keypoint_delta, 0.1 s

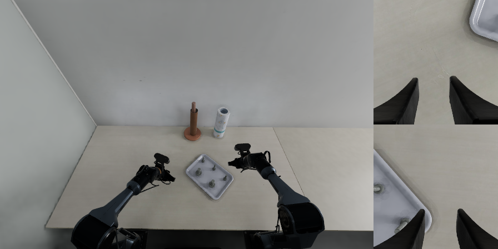R 301 810 415, -1 91 40, 100 -1 6, 33. L -121 816 360, 18 89 41, 92 0 -40, 32. Camera 952, 0 75 66, 100 0 0

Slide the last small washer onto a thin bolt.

R547505479505497512514498499 L500500500504500498495500502
